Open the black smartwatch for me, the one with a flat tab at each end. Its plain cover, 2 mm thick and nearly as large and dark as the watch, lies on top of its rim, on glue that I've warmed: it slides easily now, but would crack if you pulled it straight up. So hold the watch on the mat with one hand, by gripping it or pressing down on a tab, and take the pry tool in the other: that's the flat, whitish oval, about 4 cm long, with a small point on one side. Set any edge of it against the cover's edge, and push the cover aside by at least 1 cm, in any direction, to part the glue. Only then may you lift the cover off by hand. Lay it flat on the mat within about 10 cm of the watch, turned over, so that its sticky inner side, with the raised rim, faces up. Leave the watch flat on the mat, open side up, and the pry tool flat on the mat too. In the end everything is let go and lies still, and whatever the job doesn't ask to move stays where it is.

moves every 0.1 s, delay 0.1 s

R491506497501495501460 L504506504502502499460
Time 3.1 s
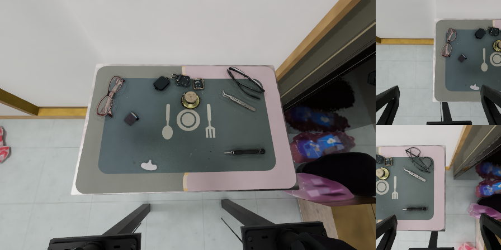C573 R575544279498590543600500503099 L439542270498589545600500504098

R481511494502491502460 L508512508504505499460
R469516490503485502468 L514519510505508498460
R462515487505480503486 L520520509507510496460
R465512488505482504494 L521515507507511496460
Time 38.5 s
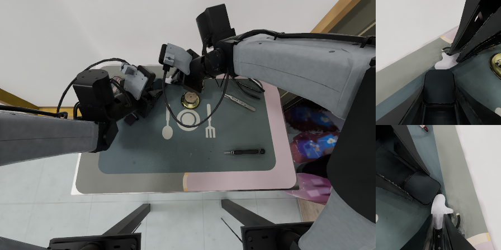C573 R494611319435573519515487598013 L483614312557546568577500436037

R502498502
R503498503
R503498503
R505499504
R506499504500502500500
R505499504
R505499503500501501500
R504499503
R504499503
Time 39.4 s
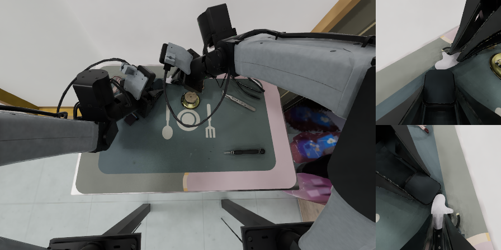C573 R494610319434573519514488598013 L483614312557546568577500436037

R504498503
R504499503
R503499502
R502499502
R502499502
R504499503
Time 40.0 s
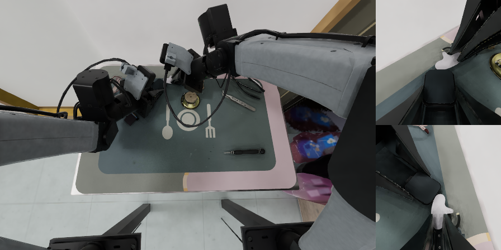C573 R494610319433572519514488598013 L483614312557546568577500436037

R504499503
R504499503
R504499503
R504499503
R504499503
R503499503
R502499502
R502499502
R502499502
R502499502
R502499502
R502499502
R502499502
R502499502
R502499502
R501499501
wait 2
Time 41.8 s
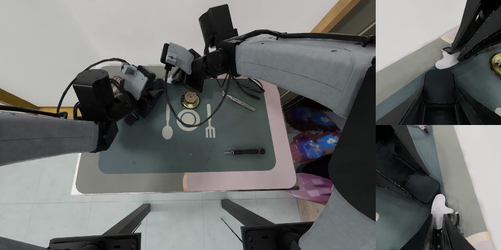C573 R494610319433572519515488598013 L483614312557546568577500436037

hold
R498499499500499499500
R495499498
R493499497
R492498496500498500500
R491498496
R489498495500497500500
R489498494500497500500
R487498493500497500500
R486498492500496500500
R484498491500496500500
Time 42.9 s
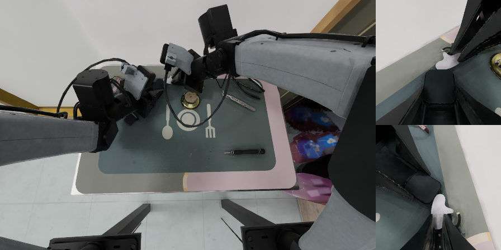C573 R494611319433572519515488598013 L483614312557546568577500436037

R484498491500496500500
R484498491500496500500
R485497492500496501500
R487497492500496501500
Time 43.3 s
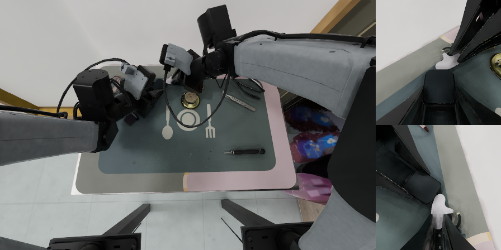C573 R494611319434573519515488598013 L483614312557546568577500436037

R487497492500496501500
R487497492500496501500
R487497492500496501500
R487497492500496501500
R487497492500496502500
R487497492500496502500
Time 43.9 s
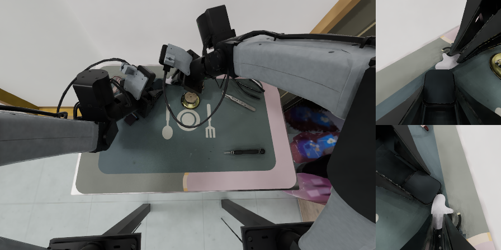C573 R494611319435573519515487598013 L483614312557546568577500436037

R488496493499496502500
R488496493499496502500
R493496496499497502500
R497496500500498502500
R498496501
R501495502500499503500
R504495504499500503500
R505496504499500503500
R507495505499501503500
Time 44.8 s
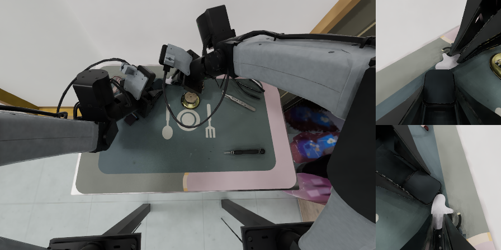C573 R494611319435573519515487598013 L483614312557546568577500436037

R508496507500501503500
R508496506
R507496506
R507497506500501502500
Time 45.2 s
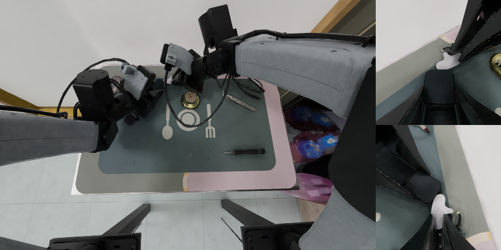C573 R494610319433572518515489598013 L483614312557546568577500436037

R506497506
R506498506
R506498506
R506498506
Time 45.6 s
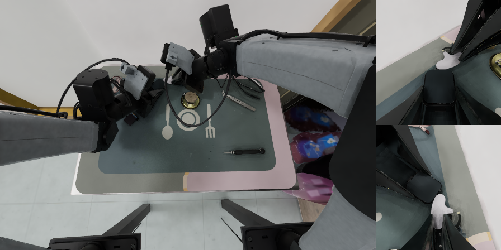C573 R494610319432572518515489598013 L483614312557546568577500436037

R506498506
R505499506
R503499505
R501499503
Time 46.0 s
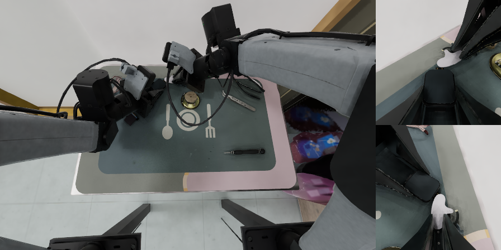C573 R495610320432571518515490598013 L483614312557546568577500436037

R500500503
R500500503
R500500503
R500499503
R500500503
R500499503
R500500503
R500499503
R500499503
R500500503
R500500503
R500499503
R500499503
R500499503
R500500503
R500500503
R500500503
R500500503
R500500503
R500500503
R500499502
R500500502
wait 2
R499501501501500498500
R497502499
R496503498
R495503496500499498500
R494503495
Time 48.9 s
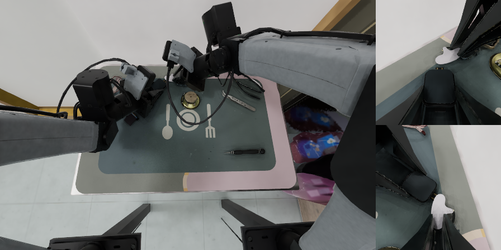C573 R495609320432571519516488598013 L483614312557546568577500436037

R494503494
R496503495
R497502496
R498502497
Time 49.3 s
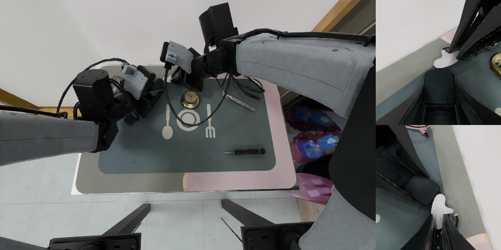C573 R494609320432571519514488598013 L483614312557546568577500436037

R500502498
R502502499
R501502499
R501502499
R501502498
R501503498
R501503498
R502503498
R502503498
R501503498
R501503498
R501503498
R501503498
R501503498
R501502499
R501502499
hold
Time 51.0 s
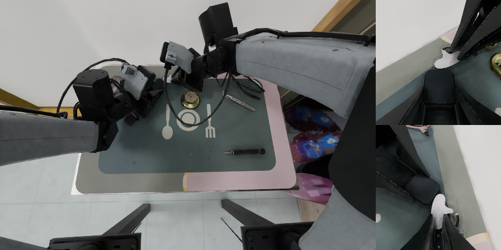C573 R494610319433572518515488598013 L483614312557546568577500436037

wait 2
R501503498499500500500
R501505496498500500500
R502506495
R502506494497500499500
R502507494
R502506495
R501504497
R500502498499500500500
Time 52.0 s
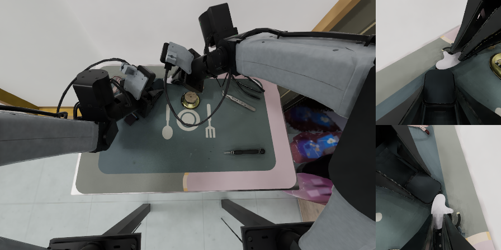C573 R494610319433572518515489598013 L483614312557546568577500436037

R500502498
R500502499
R500502498
R500502498
R500502498
R500502499
R500502498
R500502498
R500502498
R500502498
R500502498
R500502499
R500502498
R500502499
R500502498
R500502498
R500502498
R500502499
R500502498
R500502499
R500502499
R500502498
R500502498
R500502498
R500502499
R498502498
R497502497
R495502496500499500500
R494501495
R492501494500498500500
R491501493
R490500493500497501500
R489500492499497501500
R488500491499496501500
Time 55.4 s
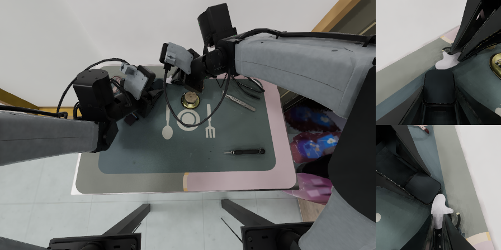C573 R494610319434573518515488598013 L483614312557546568577500436037

R487500490499496501500
R487499491499496501500
R487499491499496502500
R487499491499496502500
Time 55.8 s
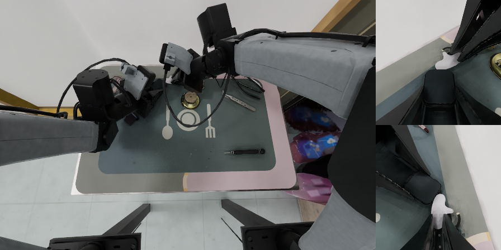C573 R494610319434573519515488598013 L483614312557546568577500436037

R488499491499496502500
R488499491499496502500
R488499491499496502500
R488499491499496502500
R488499491499496502500
R489499491499496502500
R489499491499497502500
R500500500500500500500
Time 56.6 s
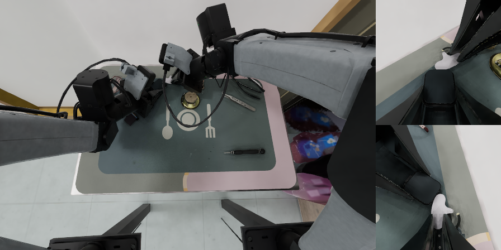C573 R494610319435573519515487598013 L483614312557546568577500436037

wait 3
R502500501
R505499503500501501500
R506499504
R508499505
R509499505499502501500
R510499506
R510498506499502502500
R509498505499502503500
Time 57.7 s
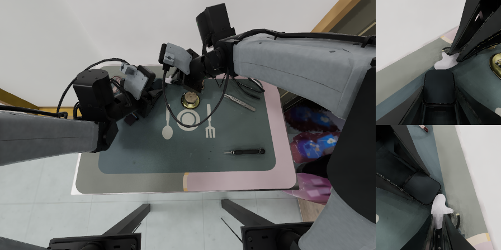C573 R494610319435573519515487598013 L483614312557546568577500436037

R509498505499502503500
R509498505
R510500506500502501505
R511501507
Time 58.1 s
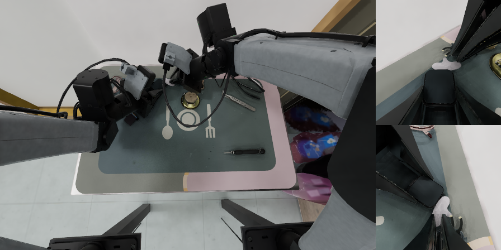C573 R493609318432571517513489599008 L483614312557546568577500436037

R500500500500500500505
R500500500500500500505
R502500501
R507501505500502499505
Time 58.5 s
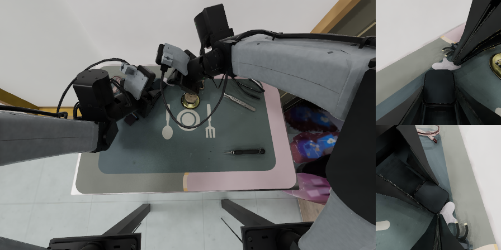C573 R490609317430570515511490599001 L483614312557546568577500436037

R510501508501503499500
R511502508501503499500
R511502508501503498500
R513500510500505497524 L499501500
R515498512499507496524
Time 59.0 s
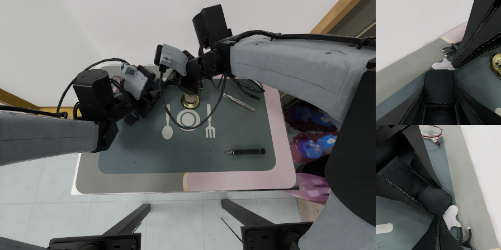C573 R490609316430570514510491599006 L483614312557546568577500436037

R514497513499507496512
R514495516499510494500 L499501499
R514495518497513492500 L498501499
R515497517496516490500 L498501498
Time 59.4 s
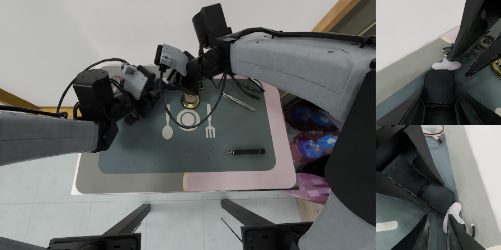C573 R490609315432572512512495599023 L483614312557546568577500436037

R514498517496517490500 L498501497
R515500516495518489500 L499501496
R515499517495519488500 L499501496
R515498518495519488500 L499501496
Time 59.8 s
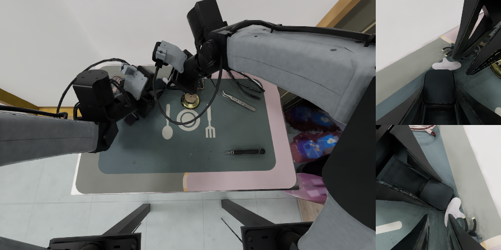C573 R491608315439578512522502598023 L483614312556546568577500436037

R516500518495519488500 L498501495
R516504518495518489500 L499501495
R517507517496517489500 L499501495
R517511515496515490500 L499501496
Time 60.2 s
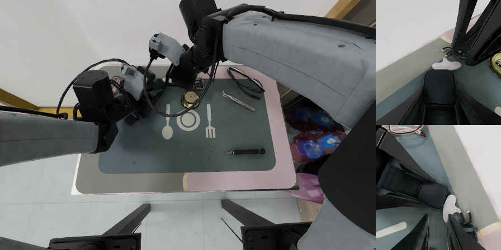C573 R491605316447584513534506594023 L483614312556546569577500436037

R516511514497513491500 L499501496
R515510515499510493500 L499501496
R515509514500508494500 L499501496
R515508513501507494500 L499501496
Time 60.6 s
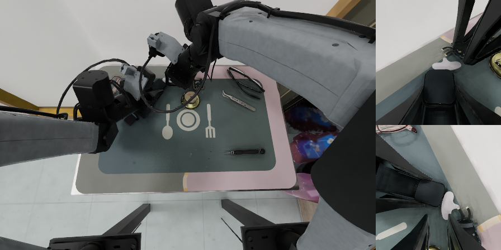C573 R492606316451586514540508591023 L483614312556546569577500436037

R514508513501506495500 L499501496
R514508513501506495500 L499501496
R514508513501506495500 L499501496
R514508513501506495500 L499501496
R514508513501505495500 L499501496
R513508512501505495500 L499501496
R513508513501505495500 L499501496
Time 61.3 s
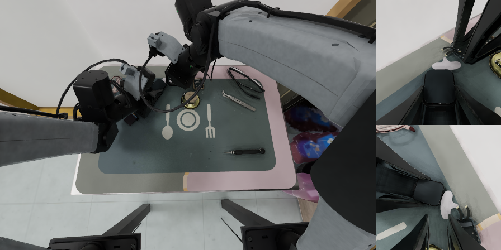C573 R492606317452587514541508591023 L483614312556546569577500436037

R514509512501505495500 L499501496
R514508512501505495500 L499501496
R514508512501505495500 L499501496
R514509512501505495500 L499501496
R514508512501505495500 L499501496
R514508512501505495500 L499501496
R514508512501505495500 L499501496
R513508513501505495500 L499501496
R513508513501505495500 L499501496
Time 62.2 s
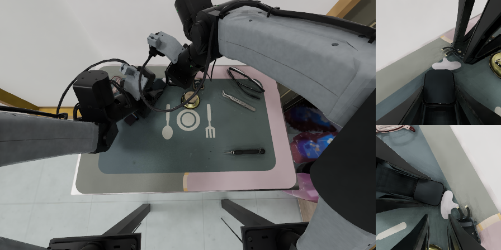C573 R492606317452587514541508591023 L483614312556546569577500436037

R513508511501505496500 L499501496
R512506510501505497500 L499501496
R512506509501504497500 L499501496
R512506509501504497500 L499501496
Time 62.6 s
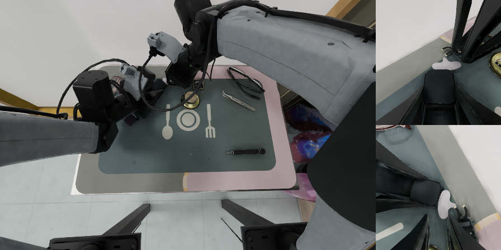C573 R493607317454587514542508590023 L483614312556546569577500436037

R511506509501504497500 L499501496
R511506509501504497500 L499501496
R511506509501503497500 L498501496
R511507510501502496500 L498501496
R510507510501502495500 L498501496
R510508510501501495500 L497500495
R510507510502500495500 L497500495
R509507510503499495500 L496500496
